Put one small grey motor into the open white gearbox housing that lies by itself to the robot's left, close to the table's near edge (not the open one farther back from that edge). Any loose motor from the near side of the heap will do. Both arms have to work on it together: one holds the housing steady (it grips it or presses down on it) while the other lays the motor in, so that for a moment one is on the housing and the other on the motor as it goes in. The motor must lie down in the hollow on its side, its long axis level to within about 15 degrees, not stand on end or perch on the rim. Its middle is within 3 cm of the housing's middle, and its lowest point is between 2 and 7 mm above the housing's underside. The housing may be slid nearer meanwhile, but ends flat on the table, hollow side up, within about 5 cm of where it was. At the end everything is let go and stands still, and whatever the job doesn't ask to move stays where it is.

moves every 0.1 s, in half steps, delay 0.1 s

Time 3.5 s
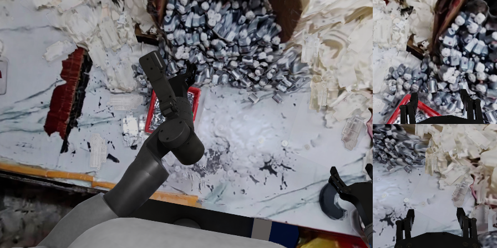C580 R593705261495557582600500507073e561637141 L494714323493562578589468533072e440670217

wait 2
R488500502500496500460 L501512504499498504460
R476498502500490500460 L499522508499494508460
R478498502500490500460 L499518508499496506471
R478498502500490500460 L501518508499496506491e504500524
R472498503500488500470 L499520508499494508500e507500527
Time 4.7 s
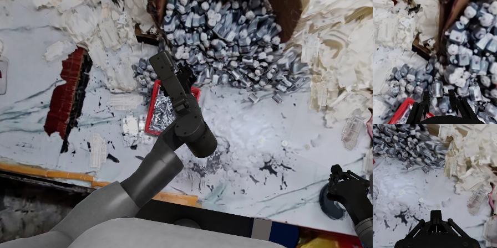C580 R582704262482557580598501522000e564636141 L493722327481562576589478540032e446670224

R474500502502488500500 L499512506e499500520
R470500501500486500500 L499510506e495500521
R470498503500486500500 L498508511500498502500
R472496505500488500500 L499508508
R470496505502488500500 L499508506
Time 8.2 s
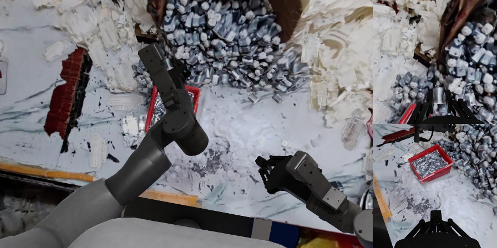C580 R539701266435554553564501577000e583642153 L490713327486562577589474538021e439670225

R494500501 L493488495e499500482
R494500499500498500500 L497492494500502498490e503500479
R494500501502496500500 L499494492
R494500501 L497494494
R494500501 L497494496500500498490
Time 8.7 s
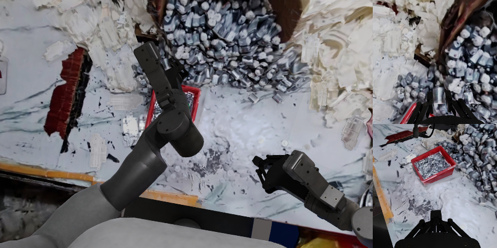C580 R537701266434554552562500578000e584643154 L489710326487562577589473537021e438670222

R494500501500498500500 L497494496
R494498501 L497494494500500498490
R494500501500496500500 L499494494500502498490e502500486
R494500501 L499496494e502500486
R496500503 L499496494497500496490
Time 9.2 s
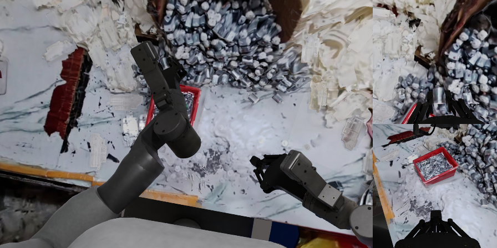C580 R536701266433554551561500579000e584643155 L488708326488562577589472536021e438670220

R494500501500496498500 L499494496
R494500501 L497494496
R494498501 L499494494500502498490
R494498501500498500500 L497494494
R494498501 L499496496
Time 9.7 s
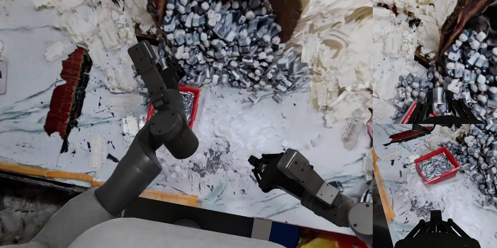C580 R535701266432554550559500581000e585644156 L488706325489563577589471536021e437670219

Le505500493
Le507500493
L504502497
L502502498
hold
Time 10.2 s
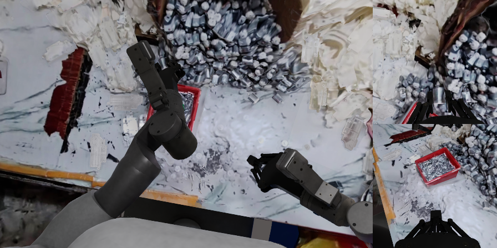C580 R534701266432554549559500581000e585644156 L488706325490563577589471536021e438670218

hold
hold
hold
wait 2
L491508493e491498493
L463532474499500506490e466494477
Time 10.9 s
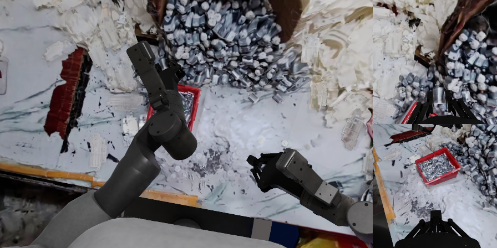C580 R534701266432554549559500581000e585644156 L488706324490563577589471535021e436669217

L426562444496504513490e432484457
L396582412493508519490e398468438
L375588385492512524490e379448429
L372582363492518524490e366424429
L377568348488526524490e366404437
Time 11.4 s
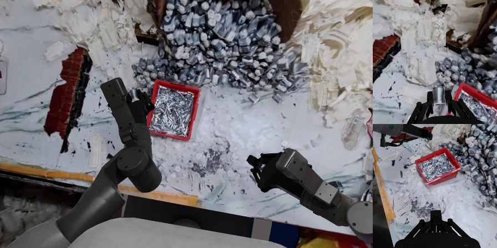C580 R534701266432554549559500581000e585644156 L466722306486563576594483530021e416661206

L393552344486532523490e373388455
L412532349487534516490e388382474
L432518359486534511490e406386494
L451508376485532507490e426400508
L468502406487524504490e450424515
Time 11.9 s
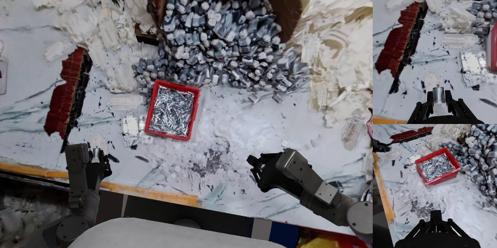C580 R534701266432554549559500581000e585644156 L443731271498569572600499505021e388636198

L484500440490516502490e471454511
L496500474496506501490e488480504
L497500494
hold
hold
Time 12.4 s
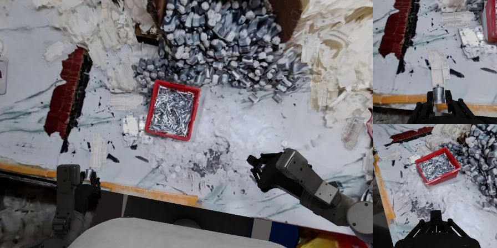C580 R534701266432554549559500581000e585644156 L440731261503573568600500496021e382627200

hold
R496502503500500502500e499504504
R486508511499502506500e494512511
R467518524496508513500e487524520
R445524536493510519500e479536532
R422528544492510524500e473546545
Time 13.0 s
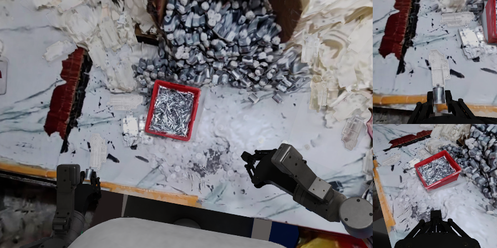C580 R530703269431551551561505579000e583648159 L440731261503573568600500496021e382627200

R403532551490510526500e469552556
R379534551486506527500e465554569
R358532548484500527500e461554582
R341528543486494523500e459550594
R329528535484490515500e458544602
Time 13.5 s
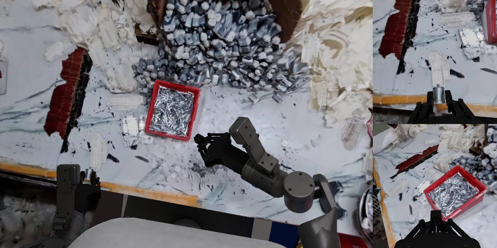C580 R502712281423541549562527574000e575659175 L440731261503573568600500496021e382627200

R323528522485484509500e455536609
R327528509488480502500e456526613
R343534498491478493500e458516614
R364538488495476485500e460504612
R388544486500476478500e461496606
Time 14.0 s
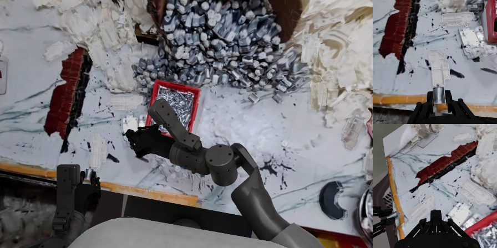C580 R461720283417545533551537578000e565666201 L440731261503573568600500496021e382627200

R415546488504476475500e462488598
R442548494506478473500e466484587
R466546502508484472500e470480576
R481538507508488476500e476482561
R489528510507490483500e481484544
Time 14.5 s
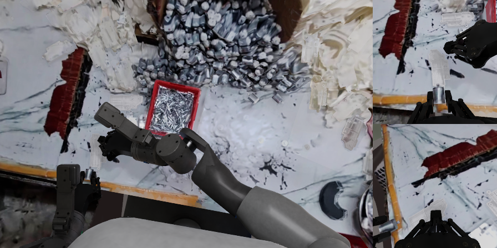C580 R445732281424562521544524587000e557664222 L440731261503573568600500496021e382627200

R495518509504494489500e488490526
R499506504e494496511
hold
hold
hold
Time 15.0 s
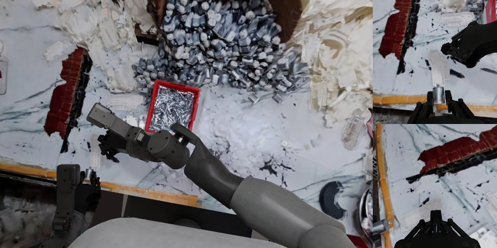C580 R444735282428566520542519589000e554662228 L440731261503573568600500496021e382627200

hold
R488510500
R482520499
R485518496
R491520495
R491520495
R493516495
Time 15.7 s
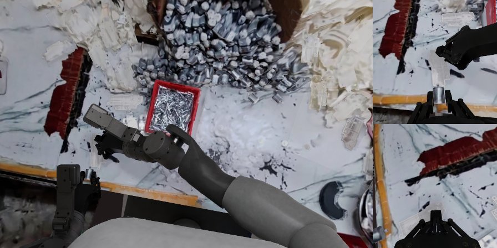C580 R441739283428566521542518589000e550661228 L440731261503573568600500496021e382627200

R497514496
R497514496
R499516496
R499510496e500496510
R501510496e502496510
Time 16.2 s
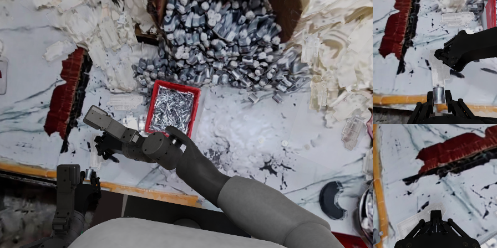C580 R440742282428566520542519589000e548661229 L440731261503573568600500496021e382627200

R504510499
R506512499
R506512499
R506512499
R508510497
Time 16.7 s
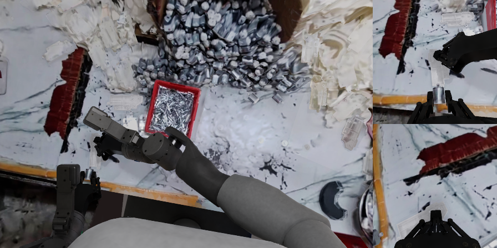C580 R440742282427565520542519589000e548660230 L440731261503573568600500496021e382627200

R510510496
R510510496
R508510497
R508510497
R508510497
R508510497
R508510497
R508510497
R508508497
R508508497
R508510497
R508510497
R508510497
R508510497 L502506510
R508510497 L501514518
R508508497 L502518524502498500490
R508510497 L502516522
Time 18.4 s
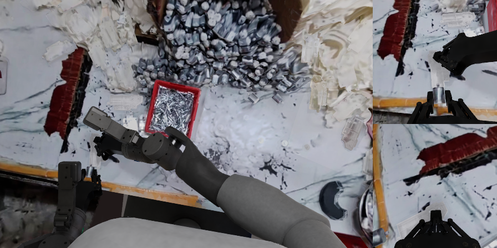C580 R440742282427565520542519589000e548660230 L440732263503573569600500496021e383629200

R508510497 L502514524
R508508497 L502512526
R508510497 L501512528
R508510497 L501508520
R508510497 L501514516
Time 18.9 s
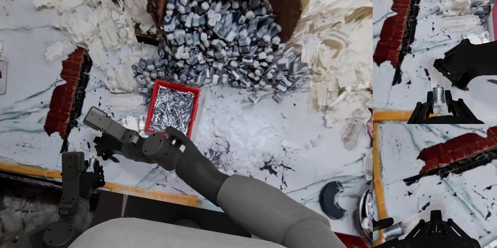C580 R440742282427565520542519589000e548660230 L440736269502572569600500497021e385633201

R506508497 L500522514
R508510497 L500522510
R508510497e506496509 L500520502
R506508497e506496509 L502512498
R508510497 L502504498
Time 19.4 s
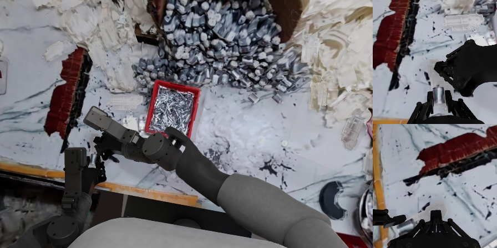C580 R440742282427565521542519589000e548660231 L440740271502572569600500497020e387636201

R508510497 L502502498500500500514
R508508497 L501502496500500500509
R508508497 L499504496500500500508
R508510497 L499504496
R508510497 L498494488
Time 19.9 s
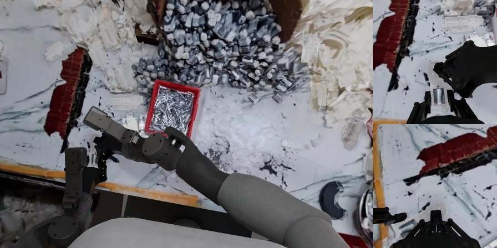C580 R440742282427565521542519589000e548660231 L441740272502571570600500497028e387636201

R508508497 L499484482
R508508497 L499482482
R508498497 L502480486
R508486497 L500478486
R506474499 L500476486
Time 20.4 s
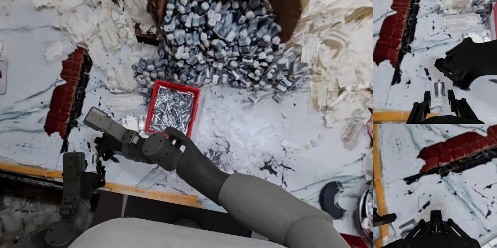C580 R441742282428566520542519589000e549660231 L440737268502572569600500497030e385633200

R498472502 L500482490
R501468504 L501482492
R509468503 L499478492
R514468502 L498476490
R512466500e536496506 L500478490
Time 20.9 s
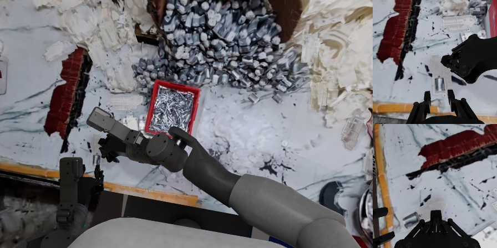C580 R444738281429567520542519589000e555660231 L440732265502572569600500497030e384630200

R514466500e536494506 L500478490
R508474499 L499484494
R506476499 L499486496
R508474497 L500486498
R512472498 L500486498
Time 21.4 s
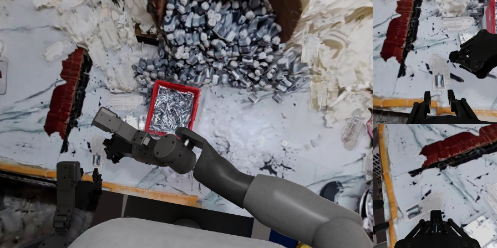C580 R449734279429567520542519589000e562660231 L440729263502572569600500497030e382627200

R510472500 L500488498
R508474501 L500488498
R509476503 L500488498
R507476503 L500490500
R505478503 L500490500
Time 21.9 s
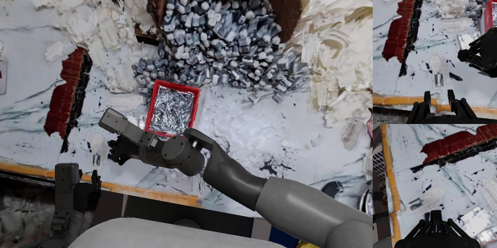C580 R453730278429567520542519589000e567660229 L440726262502572569600500497030e381625201

R502478502 L500490500
R503480504 L500492500
R499482504 L498494502
R504478501 L498488500
R510472500 L499480496
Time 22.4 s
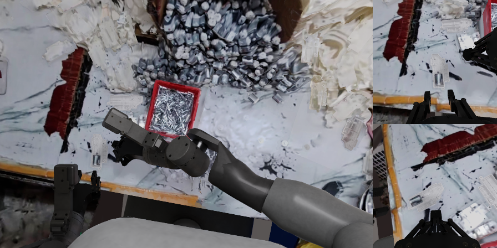C580 R455728278429567520542519589000e571659229 L440725261502572569600500497030e381624201

R516470499 L501478494
R510472500 L499482496
R503480504 L500490500
R495486505 L500494502
R493488505 L500496502
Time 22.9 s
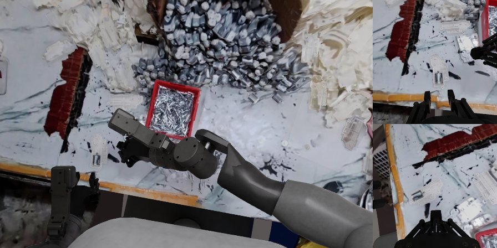C580 R458725277429567520542519589000e575659228 L440722260502572569600500497030e379622202

R493488505 L500496502
R493488505 L500496502
R493488505 L500496502
R494490503
R496492503
R496496501
hold
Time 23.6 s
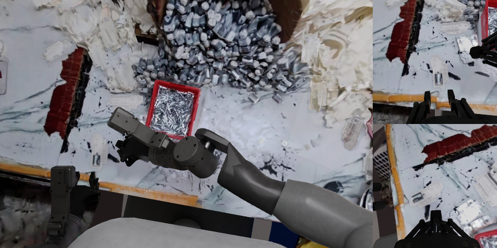C580 R458724277428566520542519589000e575659228 L440722260502572570600500497030e379622201

hold
hold
hold
hold
hold
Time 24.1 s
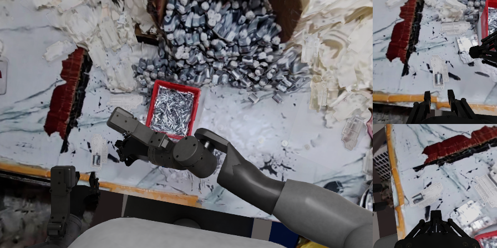C580 R458724277428566520542519589000e575659228 L440722260502572570600500497030e379622201

hold
hold
hold
hold
hold
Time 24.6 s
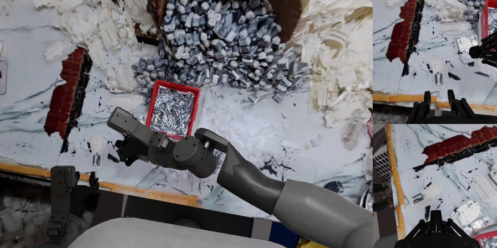C580 R458724277428566520542519589000e575659228 L440722260502572570600500497030e379622201

hold
hold
hold
hold
hold
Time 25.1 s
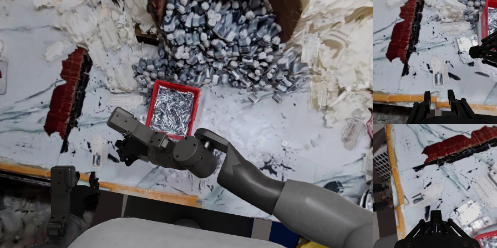C580 R458724277428566520542519589000e575659228 L440722260502572570600500497030e379622201

done
